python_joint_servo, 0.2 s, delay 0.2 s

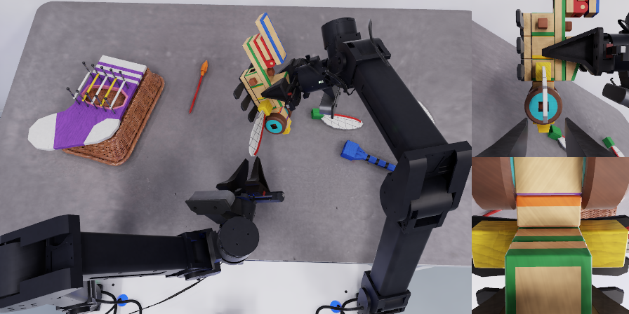R joints 12 116 103 -52 -50 142, 429 -73 176, 9 80 -59, -89 32 31, 31. L joints -77 98 44 45 -63 -44, 251 -40 179, 97 -21 -9, -12 -80 58, 24. Camera -12 -14 824, 39 1 -92, 3 -100 0
right.servo_j([0.207, 2.017, 1.799, -0.909, -0.873, 2.479])
right.gripper.move(0.031)
left.servo_j([-1.344, 1.713, 0.765, 0.789, -1.097, -0.760])
left.gripper.move(0.024)

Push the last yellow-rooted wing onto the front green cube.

right.servo_j([0.219, 1.993, 1.779, -0.953, -0.806, 2.456])
right.gripper.move(0.016)
left.servo_j([-1.287, 1.406, 0.685, 0.293, -0.957, -0.874])
left.gripper.move(0.025)
